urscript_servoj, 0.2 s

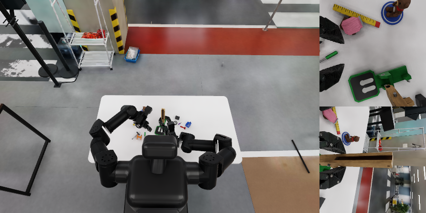R joints -51 -42 98 -105 -58 -14 -52, 509 -30 137, 91 32 -27, 34 -94 1, 31. L joints -58 31 -65 -81 104 73 43, 454 105 39, 14 -15 -98, -52 -85 6, 50. Camera -189 -4 1384, 54 0 -84, 1 -100 1
servoj([-0.8867, -0.7352, 1.7100, -1.8412, -1.0116, -0.2496, -0.9103]) # right
rq_move(172) # right
servoj([-1.0113, 0.5412, -1.1348, -1.4066, 1.8115, 1.2662, 0.7442]) # left
rq_move(119) # left

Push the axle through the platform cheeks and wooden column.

servoj([-0.8751, -0.7209, 1.7080, -1.8185, -1.0056, -0.2722, -0.8994]) # right
rq_move(255) # right
servoj([-1.0175, 0.5441, -1.1455, -1.4078, 1.8167, 1.2584, 0.7423]) # left
